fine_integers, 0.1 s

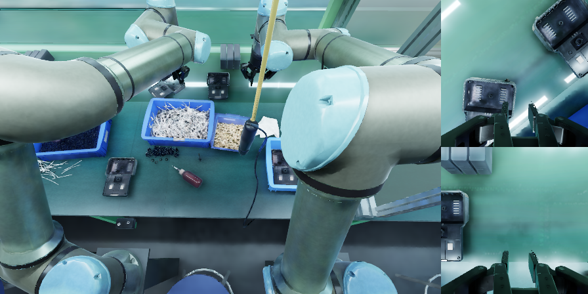R 680 -127 90, 8 0 -100, 0 -100 0, 30. L 702 183 83, 0 0 -100, -65 -76 0, 31. Camera 65 -3 753, 44 1 -90, 2 -100 -1
67976,-12749,8976,-31386,28,-1192,3049,70234,18275,8260,-29409,10930,46,3086

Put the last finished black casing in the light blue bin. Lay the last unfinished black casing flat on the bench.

72390,-6369,8702,-31337,26,-1857,3050,69637,19705,7683,-29099,11753,75,3066
